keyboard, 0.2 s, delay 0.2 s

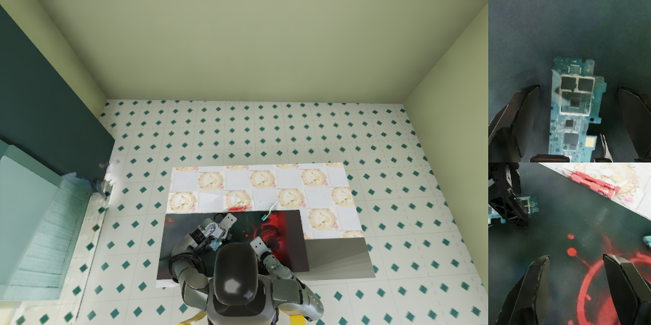R 42 1071 201, -46 56 69, 81 -5 59, 40. L -89 1142 253, 15 97 17, 79 -1 -62, 63. Camera 1156, 0 87 50, 100 0 0

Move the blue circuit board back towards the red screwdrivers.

L> r1
